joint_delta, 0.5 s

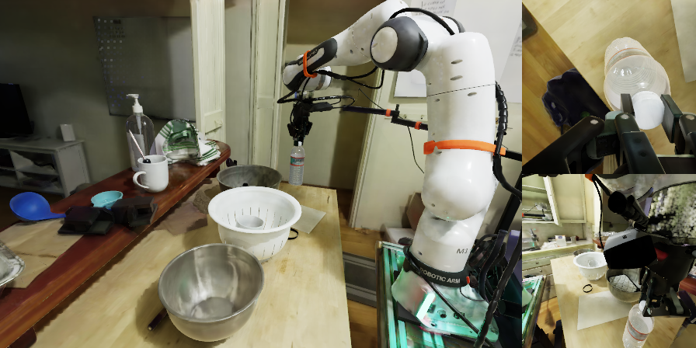R joints -24 16 -21 -98 6 113 -19, 469 -424 235, -1 1 -100, 46 89 1, 27. Camera 212 636 512, 35 -86 -37, -92 -39 4

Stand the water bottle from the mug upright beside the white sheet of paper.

R503500501447509564493473
